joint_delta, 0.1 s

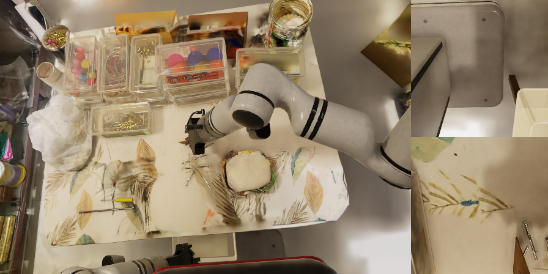R joints 62 110 -126 -71 62 64 146, 346 75 66, 11 44 -89, -99 -2 -13, 1. L joints 31 -108 128 120 146 76 -289, 54 97 -18, -3 -44 -90, 100 -2 -3, 2. Camera 156 -19 715, 28 8 -96, -9 -99 -11

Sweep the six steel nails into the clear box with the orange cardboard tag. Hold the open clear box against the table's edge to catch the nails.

R483496491460500521529499 L500500500500500500500498
